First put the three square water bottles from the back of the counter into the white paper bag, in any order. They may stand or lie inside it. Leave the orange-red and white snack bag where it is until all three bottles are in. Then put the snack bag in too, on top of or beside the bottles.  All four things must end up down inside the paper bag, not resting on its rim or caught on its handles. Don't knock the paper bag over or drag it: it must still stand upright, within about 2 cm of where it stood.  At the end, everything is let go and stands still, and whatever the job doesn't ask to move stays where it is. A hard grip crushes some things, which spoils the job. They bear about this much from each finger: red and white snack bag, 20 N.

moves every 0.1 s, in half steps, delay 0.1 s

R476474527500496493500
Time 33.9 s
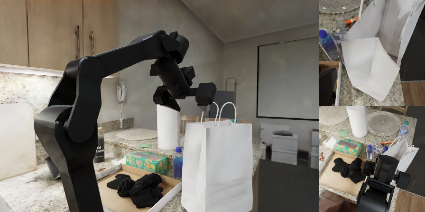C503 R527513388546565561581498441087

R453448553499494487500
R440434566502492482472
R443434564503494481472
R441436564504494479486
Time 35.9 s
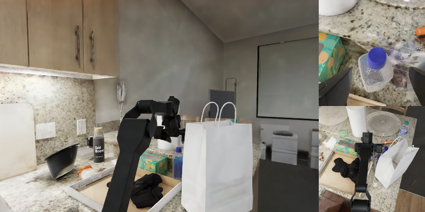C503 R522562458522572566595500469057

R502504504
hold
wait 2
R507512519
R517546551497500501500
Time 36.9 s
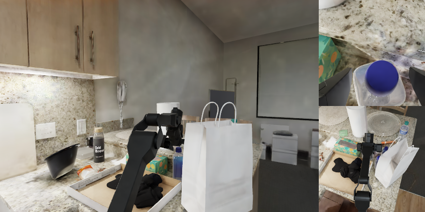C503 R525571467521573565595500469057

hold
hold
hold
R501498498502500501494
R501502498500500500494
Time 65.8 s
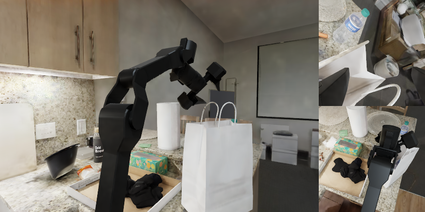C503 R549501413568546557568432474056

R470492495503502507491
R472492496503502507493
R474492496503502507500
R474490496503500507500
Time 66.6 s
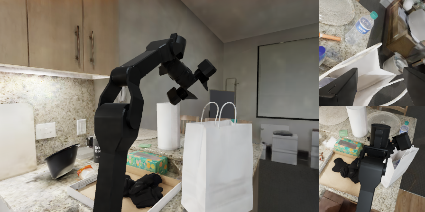C503 R540499412565549558573438470045

R484496499
R484496499502502504500
R486496500
R488496500502500504500
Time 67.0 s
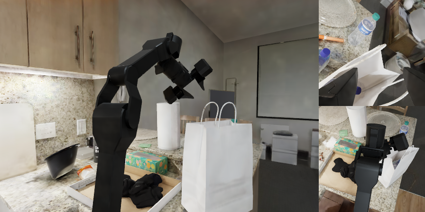C503 R537498412565549558574440469045

R490498501
R491496499
R491496499502502501500
R491496499
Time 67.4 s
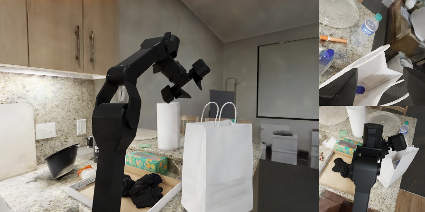C503 R535498413564550558574441469045

R491496499503500502500
R491496499
R491498499502500504500
R493496500
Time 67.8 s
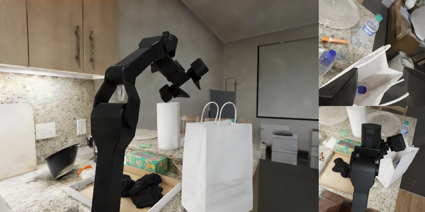C503 R533498412564550559575443467045

R493498500
R491496499502502501500
R493500500
R494496498
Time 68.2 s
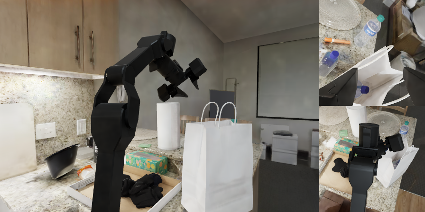C503 R532498413563550559576444467045

hold
hold
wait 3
R503510511496498500500
R516540543485492493500
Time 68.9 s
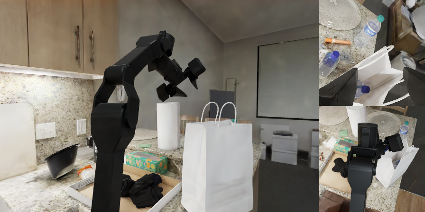C503 R532499414563551558575443468045

R533586582469486485500
R546630611453480480500
R548662622446476478500
R545684616444472477500
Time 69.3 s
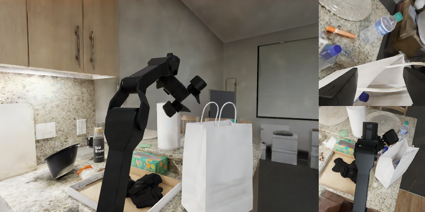C503 R540521433563559551571430494045

R538692602446470478500
R528680579451472481500
R519646557460478484500
R510592532476486490500
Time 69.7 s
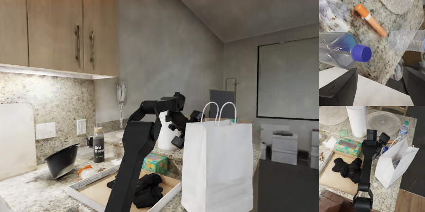C503 R546557449562567542558426533045

R503536511490494496500
R501504503
hold
hold
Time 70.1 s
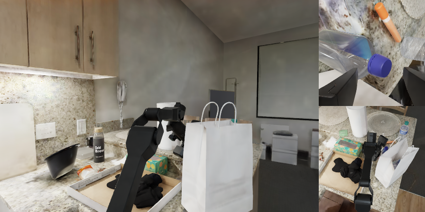C503 R546562450562567541556426537045

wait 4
R517514503500502500500
R549544509498508499500
R556554509498508499500
R533532504
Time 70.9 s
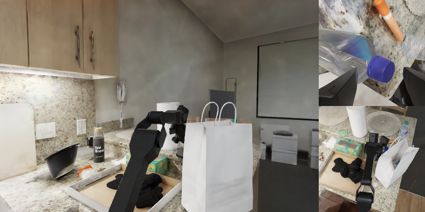C503 R553569451563568537558427536045

R509506501
hold
hold
hold
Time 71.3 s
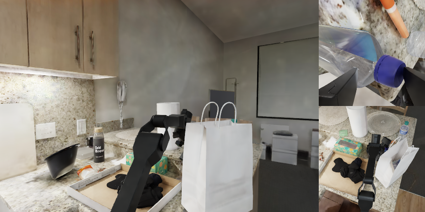C503 R554569452564567538557426535045

hold
R504502500
R513500501501502498500
R518500502
R512500500
R504500500
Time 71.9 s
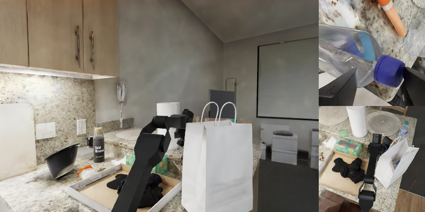C503 R557569452564567538557425534045

hold
hold
hold
R500498500
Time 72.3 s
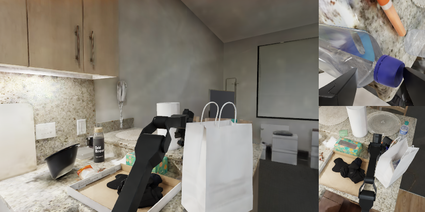C503 R557569452564567538557425534045

R500494500
R500492500500502500494
R498492499500502500494
R498492499500500500488
R500498500499500502488
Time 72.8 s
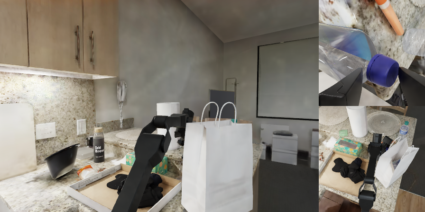C503 R556568452565566538557425534031

R500498500499500502488
R500496500500502500488
R493472496503502499488
R488452490504500500488
